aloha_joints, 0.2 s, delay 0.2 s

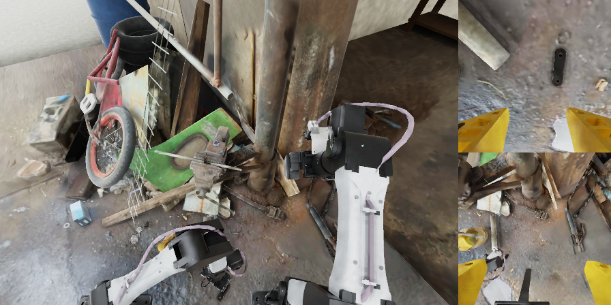R joints -13 76 97 -83 -6 -12, 276 -297 708, 48 0 -88, 1 -100 1, 94. L joints -67 157 65 0 -1 -31, 127 -30 138, 1 3 -100, -57 -82 -3, 55. Camera -71 -66 1204, 63 -3 -77, -2 -100 1
[-1.164, 2.732, 1.131, 0.002, -0.011, -0.549, 0.58, -0.230, 1.331, 1.690, -1.441, -0.101, -0.209, 1.00]

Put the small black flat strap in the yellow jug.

[-1.211, 2.925, 1.295, 0.040, 0.006, -0.578, 0.58, -0.230, 1.331, 1.690, -1.441, -0.101, -0.209, 1.00]
